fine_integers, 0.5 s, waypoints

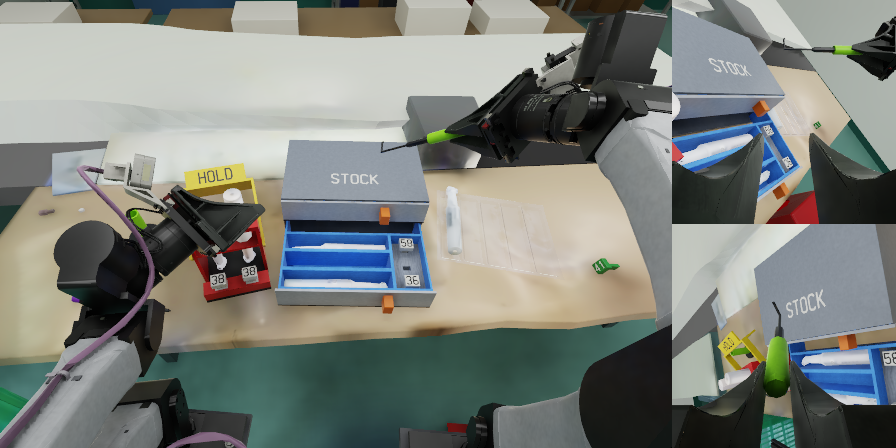R 392 -167 311, 74 47 -48, -11 -62 -78, 17. L 264 136 243, 80 -58 15, -49 -50 71, 34. Camera -69 -6 628, 64 3 -77, 7 -100 2
39192,-16662,31084,-21251,5670,-8843,1666,26376,13616,24282,15758,1431,13886,3398

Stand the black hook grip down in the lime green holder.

36948,-7952,32340,-18089,5272,-4975,0,27672,7862,29327,13258,4662,11476,3414
